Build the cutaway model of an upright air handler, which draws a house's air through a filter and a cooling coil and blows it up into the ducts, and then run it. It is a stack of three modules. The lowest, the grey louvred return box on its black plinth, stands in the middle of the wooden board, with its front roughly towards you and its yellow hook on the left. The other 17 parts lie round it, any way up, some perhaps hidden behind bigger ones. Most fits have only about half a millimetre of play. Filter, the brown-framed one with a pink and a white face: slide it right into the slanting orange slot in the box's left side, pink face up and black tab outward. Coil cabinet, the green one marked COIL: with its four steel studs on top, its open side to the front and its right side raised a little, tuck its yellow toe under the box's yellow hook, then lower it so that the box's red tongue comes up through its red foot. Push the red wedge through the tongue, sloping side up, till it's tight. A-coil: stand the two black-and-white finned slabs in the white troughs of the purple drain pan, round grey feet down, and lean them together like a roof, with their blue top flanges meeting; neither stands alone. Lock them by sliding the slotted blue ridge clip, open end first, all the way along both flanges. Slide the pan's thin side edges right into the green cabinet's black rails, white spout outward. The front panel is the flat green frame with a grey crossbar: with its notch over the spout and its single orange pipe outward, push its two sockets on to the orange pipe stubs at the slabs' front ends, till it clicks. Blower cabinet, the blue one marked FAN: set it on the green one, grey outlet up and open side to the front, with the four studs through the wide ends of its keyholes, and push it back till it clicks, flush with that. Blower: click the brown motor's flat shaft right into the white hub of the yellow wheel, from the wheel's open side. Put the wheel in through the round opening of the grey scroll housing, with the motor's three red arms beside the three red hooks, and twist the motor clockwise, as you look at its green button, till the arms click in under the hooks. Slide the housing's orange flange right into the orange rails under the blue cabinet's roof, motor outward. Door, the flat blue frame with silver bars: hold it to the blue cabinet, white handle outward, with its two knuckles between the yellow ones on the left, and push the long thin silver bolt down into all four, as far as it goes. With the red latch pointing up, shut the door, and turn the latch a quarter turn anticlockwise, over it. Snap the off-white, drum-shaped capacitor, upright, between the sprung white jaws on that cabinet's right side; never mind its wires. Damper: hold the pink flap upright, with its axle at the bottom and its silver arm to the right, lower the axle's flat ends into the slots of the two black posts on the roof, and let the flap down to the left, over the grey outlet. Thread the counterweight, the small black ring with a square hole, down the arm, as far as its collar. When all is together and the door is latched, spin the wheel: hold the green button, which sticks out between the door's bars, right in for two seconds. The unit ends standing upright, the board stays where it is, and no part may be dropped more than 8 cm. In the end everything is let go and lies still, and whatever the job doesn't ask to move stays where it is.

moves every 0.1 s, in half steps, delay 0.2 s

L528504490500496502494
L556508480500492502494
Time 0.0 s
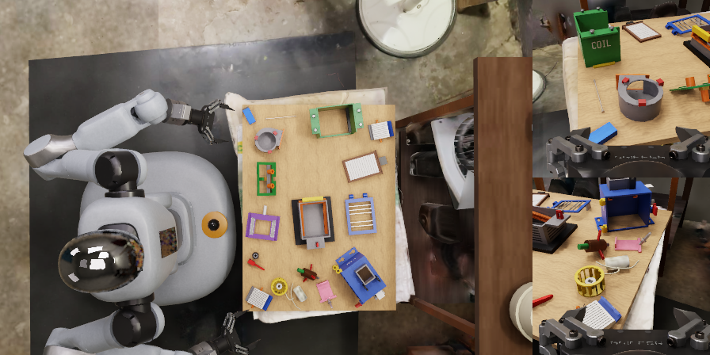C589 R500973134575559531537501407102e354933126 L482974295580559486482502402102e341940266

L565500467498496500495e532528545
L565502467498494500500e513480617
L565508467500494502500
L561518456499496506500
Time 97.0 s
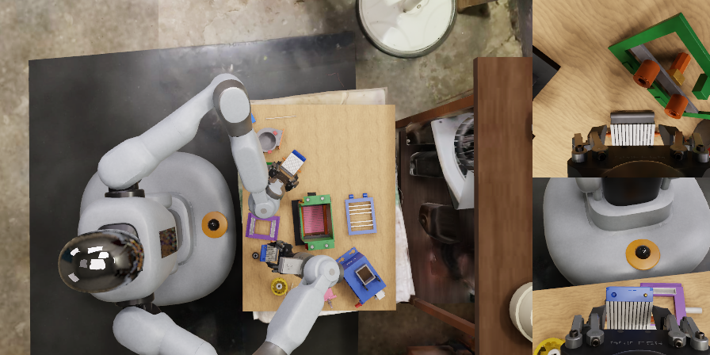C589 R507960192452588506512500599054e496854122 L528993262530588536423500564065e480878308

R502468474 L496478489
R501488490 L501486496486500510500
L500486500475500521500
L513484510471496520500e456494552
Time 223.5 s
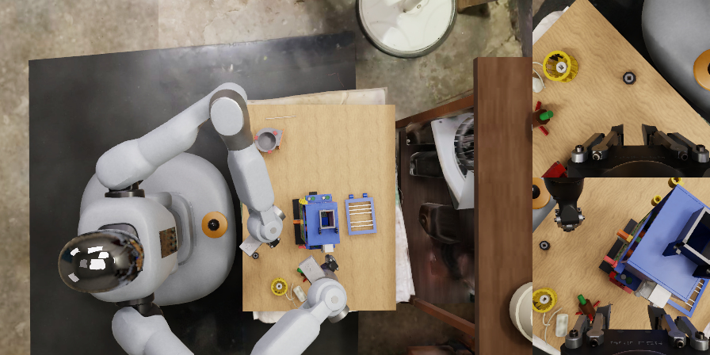C589 R546930191506598517578485561044e478828120 L508970201504597477425518564023e482858297

R487554464504480499500e503540452 L530522448494484501500
R481566461506478501500 L533528440494482501500
R486546474504486503500 L524518459496488499500
R486548474502490502500 L529516466496490501500
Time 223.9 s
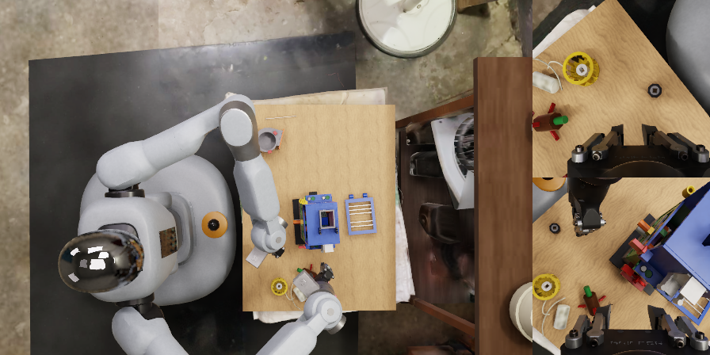C589 R545940184506598521569481570044e478834112 L513975192506596474418519554023e487864291

R490558472502486498500 L544518462496486501500
R483572465504484501500e505548464 L553522457496484501500
R485552476502488502500e504540470 L537514469496490499500
R486552484504490503500 L498504500e498496502
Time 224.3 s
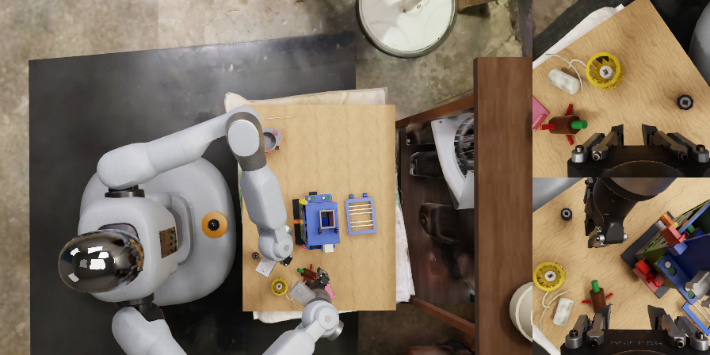C589 R544950178505597523561479576044e478839106 L520979184507596472414520546023e490869286

R492558485504488501500 L462500523e488482525
R488572474502488500500 L448500537
R489554478500492502500 L462502527
R490554486502496502500e510536487 L466500538
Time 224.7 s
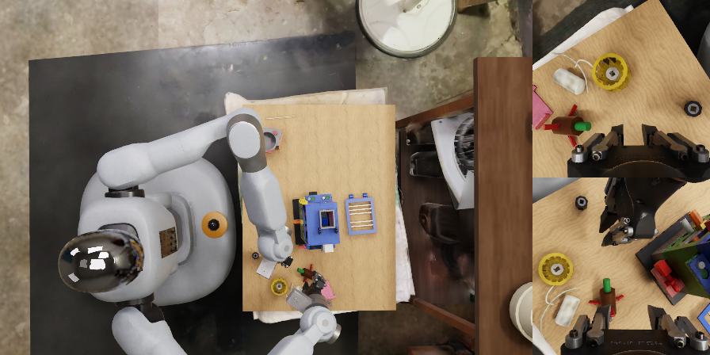C589 R542961174503597526554477581044e479847102 L518980184509595471412521543023e490870286

R497564490502496500500e514544488 L465498558
R491576491502496502500 L464498569e468466552
R493550495 L473500545e478462525
R494520497 L487498551
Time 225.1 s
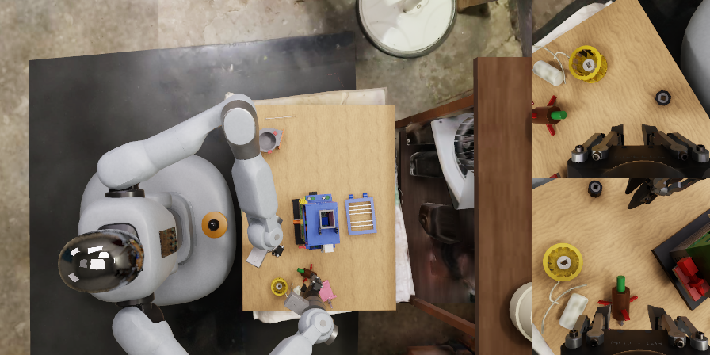C589 R541974171502596527551476583044e481853100 L511980193509595471412521543023e487868294

R498504498 L492498566
L495498578
L492500551
L496498552e472476528
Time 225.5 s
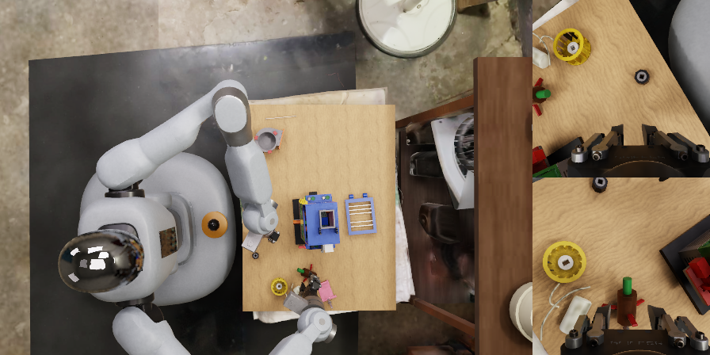C589 R541978170502596527550476583044e483856100 L509979204509595471413521543023e481862302

L497498564e464474537
L505498579
L498500552
L511498548
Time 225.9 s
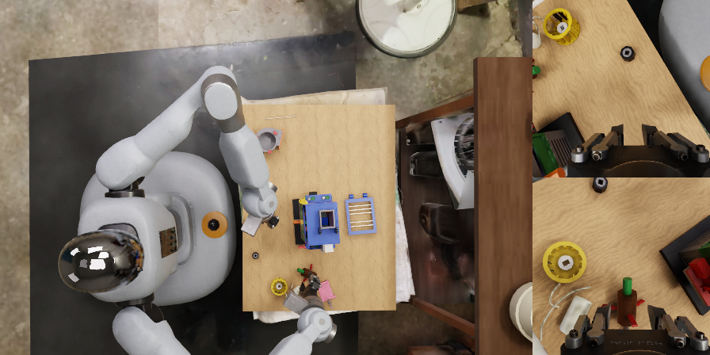C589 R541978170502596527550476583044e483856100 L508979216509595471413521544023e474859310

L522498558
L534498570
L525498550
L527498534e487512518
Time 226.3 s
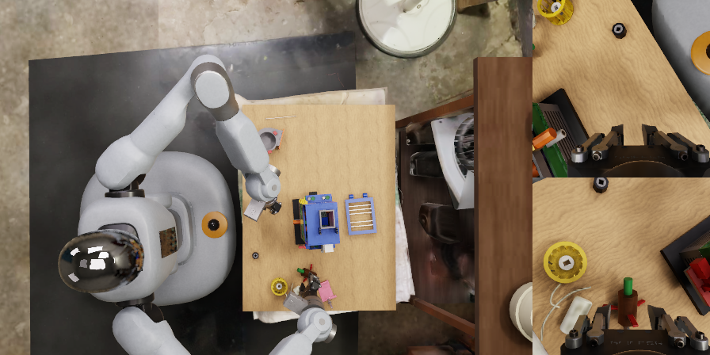C589 R541978170501596527550476583044e483856100 L511978227508595471413521544023e468858316

L530498527e494514513
L533498521
L528498516
L520500515
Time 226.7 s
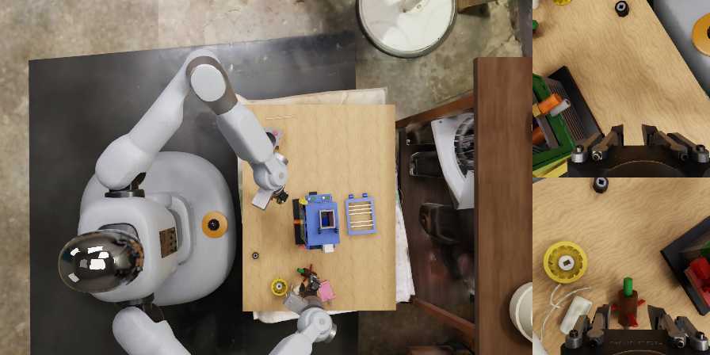C589 R541978170501596527550476583044e483856100 L516978234508595471413521544023e465859319

L516500513
L512500512
L511502510
L509502509
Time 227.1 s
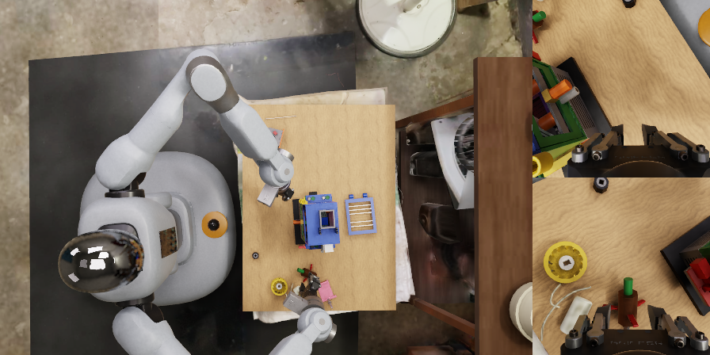C589 R541978170501596527550476583044e483856100 L520977236509595471413521544023e465859319

L509502509
L509502509
L505502509
L501502506
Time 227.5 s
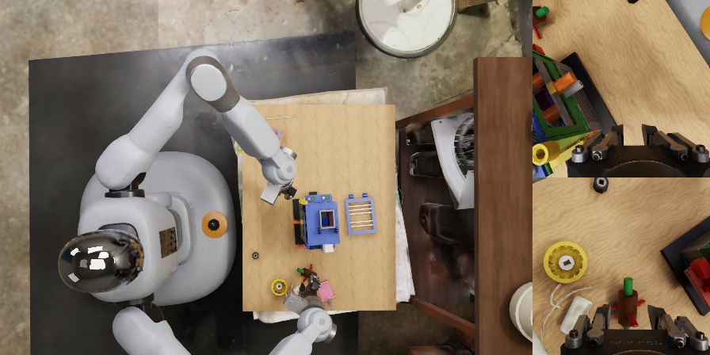C589 R541978170501596527550476583044e483856100 L522977238509595471413521543023e465859319

L499502504
hold
hold
hold
hold
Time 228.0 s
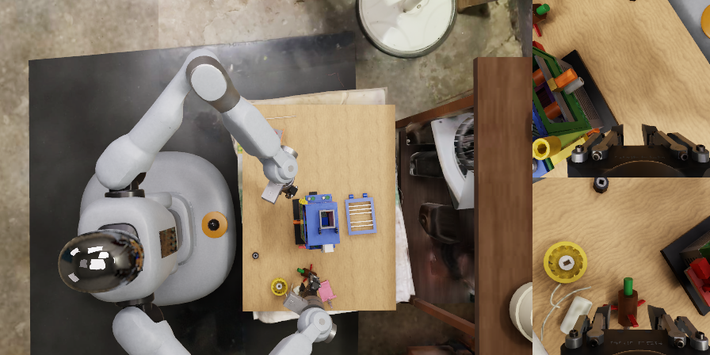C589 R541978170501596527550476583044e483856100 L523977238509595471412521543023e465859319

hold
R499516506
R499530510
R497536510
R499530508
R501518506
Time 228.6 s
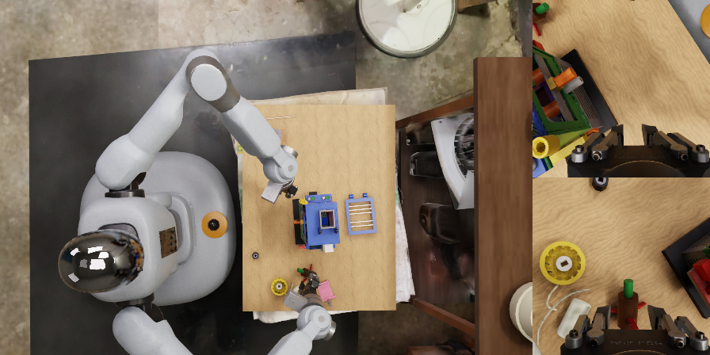C589 R541982171501596527550476583044e484857101 L523978239509595471412521543023e465859319

R501514506
R501512506
R501512506
R501512506
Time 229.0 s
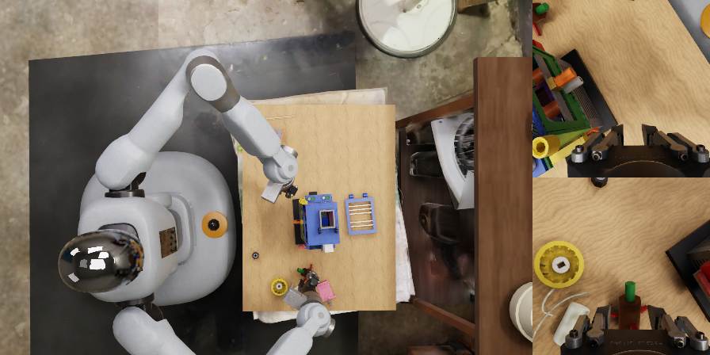C589 R540986172501596526550477583044e486859103 L523978239509595471412521543023e465859319

R501512506
R501512506e504516499
R503508505e503514496
R501502504502500500460
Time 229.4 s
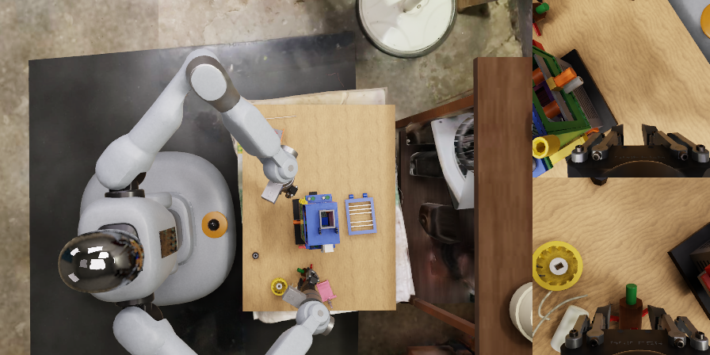C589 R540988173501596526550477583044e487861103 L523978239509595471412521543023e465859319

R502500502500500500460
R502498502500502500468
R502498500500502500473
R502500502500500500473
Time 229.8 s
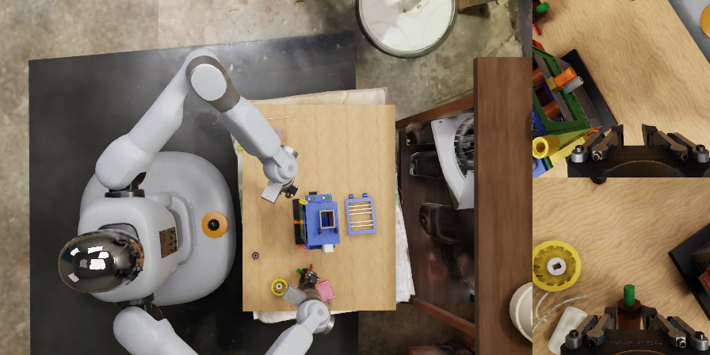C589 R540989173501596526550477584028e487862103 L523978239509595471412521543023e465859319

R502500502500500500473
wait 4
R500472502502502500490 L474500486496498501500
R498446500 L447498474494498501500
R504444503 L446498472494500501500
R501454504510508499490 L453496461492498501500
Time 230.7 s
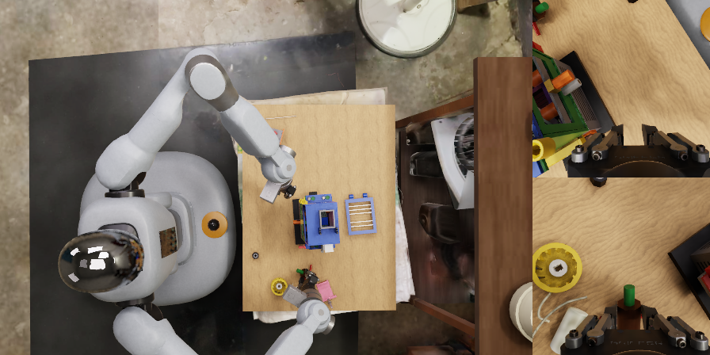C589 R540987173500597526551478583028e487861102 L520978237509595470412521542023e464859320

R492462501518518503490e461510452 L455494449488496500500
R491464495518520503490e455514447 L450494442486498502500e491532519
R490468499518520505490 L463494436486496502500e500540514
R492472501518520505490 L476492426482494501500
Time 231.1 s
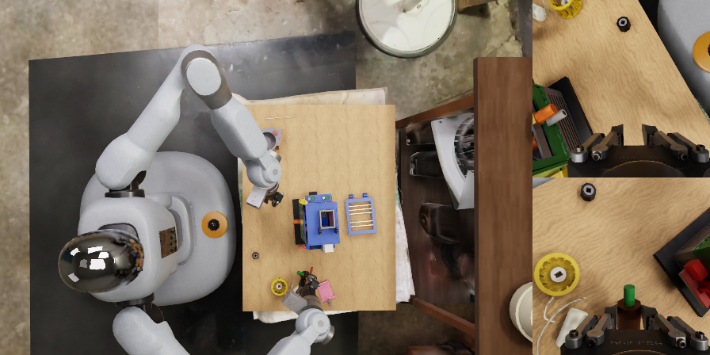C589 R539978172501594533558472577028e481860097 L510977230509593464411524539023e462862323

R493476495518518503490 L480492426482494501500
R492478497518518503490 L484494429484494502500
R490480497518520503490 L487492423482496501500
R490482497518520503490 L489492426482496501500
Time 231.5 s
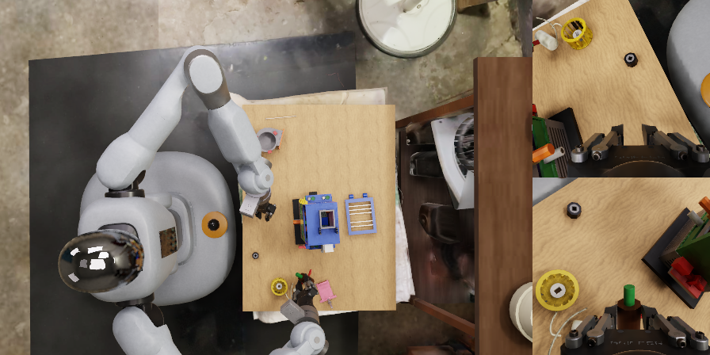C589 R537974172504590543569466564028e473863089 L506976216510588454409527531023e463869324

R488484496518520505490 L504494428484496502500e524546487
R490484497518520505490 L519492428484496502500e529550482
R490486497518518505490e456530469 L530492432484494502500
R488488496518520505490e454532469 L543494444486496502500
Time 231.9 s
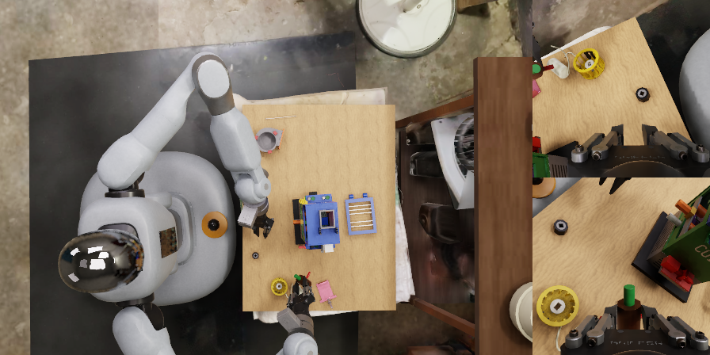C589 R536971171508584553578462549028e465866082 L505975202511582444407529524023e468876322

R488488498519520505490 L557494454488496500500
R488488498518518505490 L562494463492496499500
R488488496519522505490 L536496477
R486488496525528506490 L514496490e502514498
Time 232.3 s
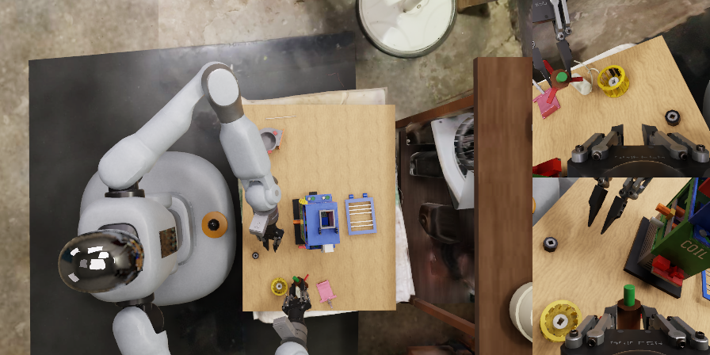C589 R534969170513578562585460533028e456872077 L514974192512576437406530519023e473881317

R481492493525530508490 L501496496e497514504
R479494493525528508490 L500496498
R481490495525528506490
R481492493525530508490
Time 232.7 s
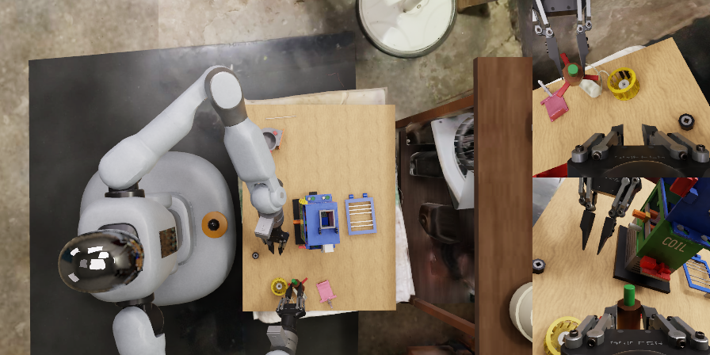C589 R532966168523568570591460509028e445877072 L517974190512576436406530518023e474884316

R481492495527528508490 L500496498
R481492495527528508490
R481494493525530508490
R481494495525530508490
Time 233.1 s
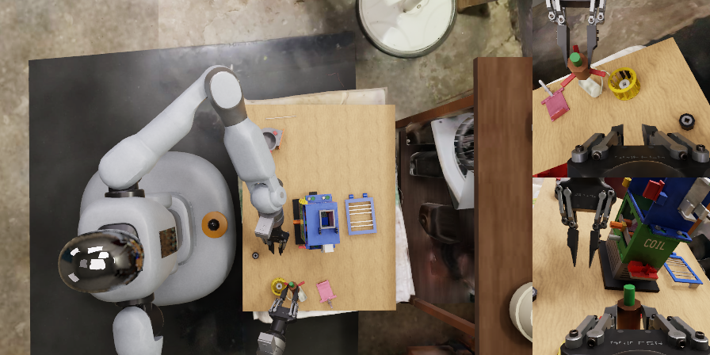C589 R529964167535556575592465483028e432883069 L517974190512576436406530518023e474884316

R478496497525528508490
R479498495525528506490
R481500495527528506490e465498501
R478504497527528508490e478492501
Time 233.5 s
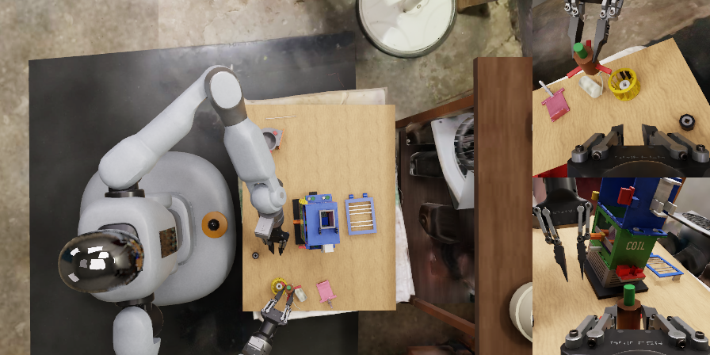C589 R527963165549544575587475458028e421887068 L517974190512576436406530518023e474884316

R477510495525528510490
R477510495525528510490
R479516495525526508490
R482518497521522507490
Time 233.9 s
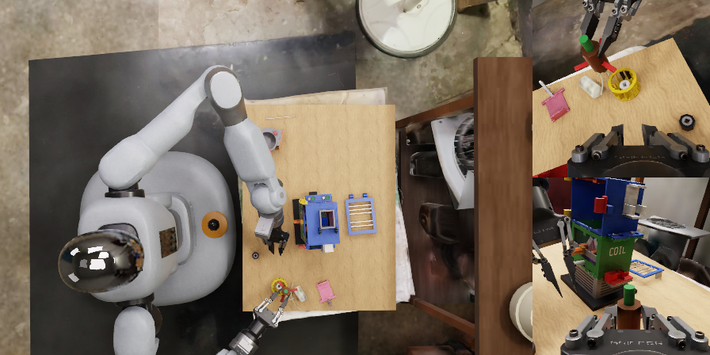C589 R524964163563533570577489437028e417887068 L517974190512576436406530518023e474884316

R482522501515516506490
R489514504508508503490
R491514505
R497508504
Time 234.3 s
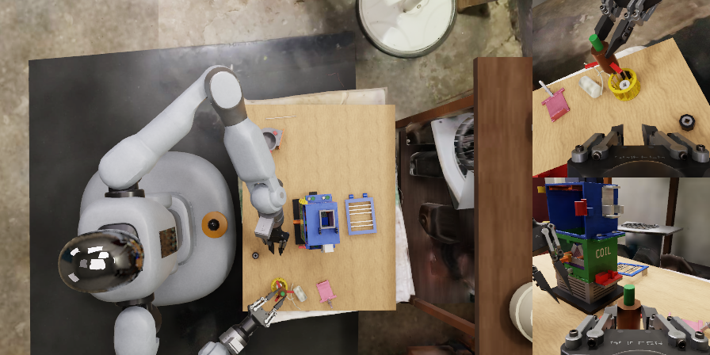C589 R522967161572527564567500425028e419886068 L517974190512576436406530518023e474884316

R500510502
R500512500502500500490
R498512500
R498508500
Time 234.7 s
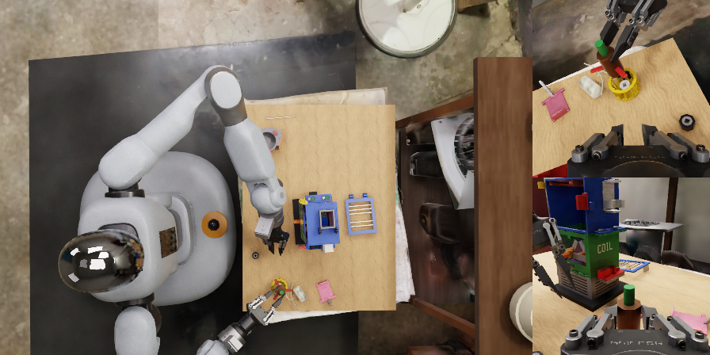C589 R521969162572527564566501425028e423885068 L517974190512576436406530518023e474884316

hold
hold
hold
hold
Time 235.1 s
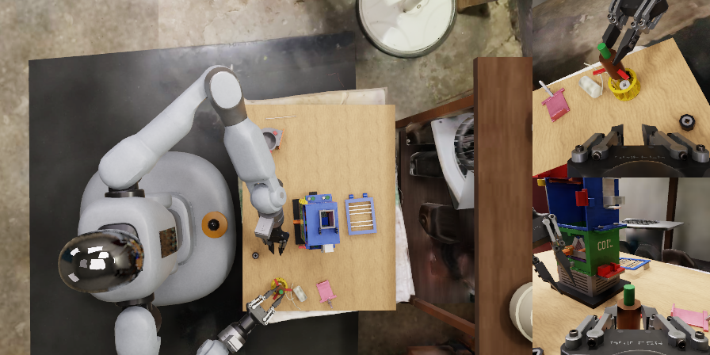C589 R521971162572527564566501425028e426885068 L517974190512576436406530518023e474884316

R500498500502498498490
R500512500
R498528498
R496534499
R496526499
R496518499
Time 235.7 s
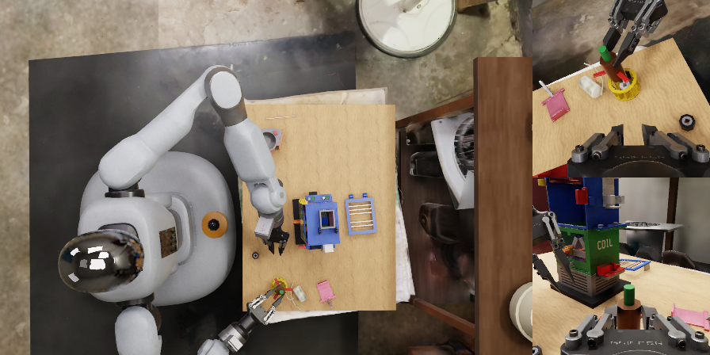C589 R521973162572525565567502426028e432884069 L517974190512576436406530518023e474884316

R498512498500492502490
R498508500500484502490
R507504495498506498490
R509502493498530498490
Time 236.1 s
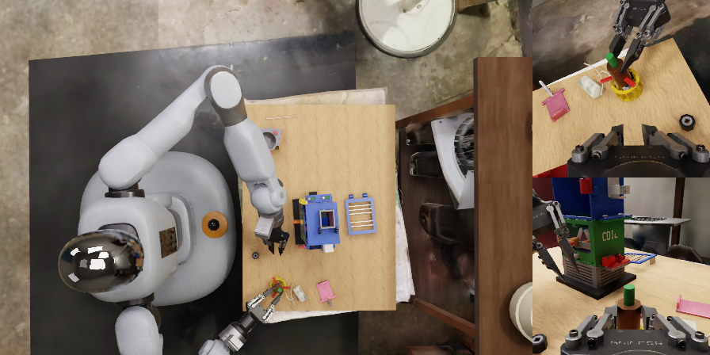C589 R520977162568527568570503429028e438884070 L517974190512576436406530518023e474884316

R488506512502510502490e504510501
R484508516503486505490e484508496
R505508493500492500490
R508510489
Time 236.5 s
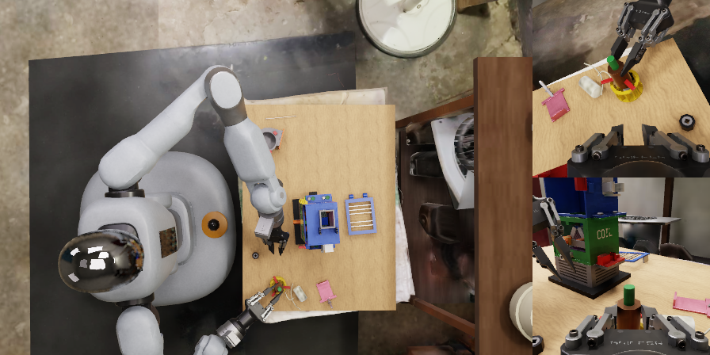C589 R520978163572527564566503425028e440884070 L517974190512576436406530518023e474884316

R500512498
R500510500
R500506500
hold
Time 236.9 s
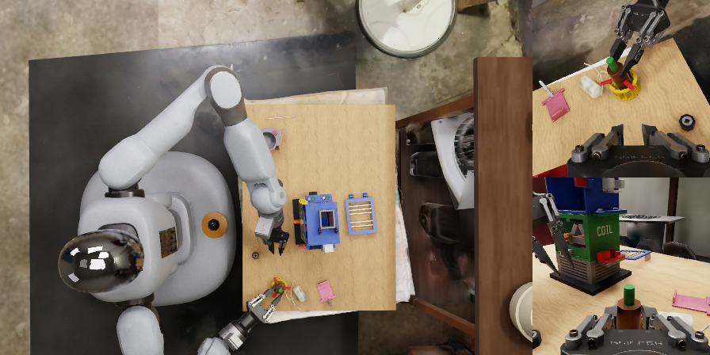C589 R521979162571526565567502426028e441885070 L517974190512576436406530518023e474884316

Re492506499
Re492506499
R498504498
R498504498
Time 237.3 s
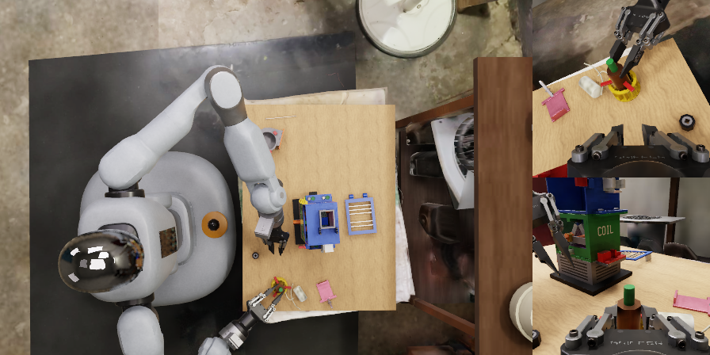C589 R521979162571526565567502426028e441885070 L517974190512576436406530518023e474884316

R498504498
R498504498
R498504498
R498502498
R498502498
R498502498
R498502498
R498502498
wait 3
R497476506 L497478522494488499540
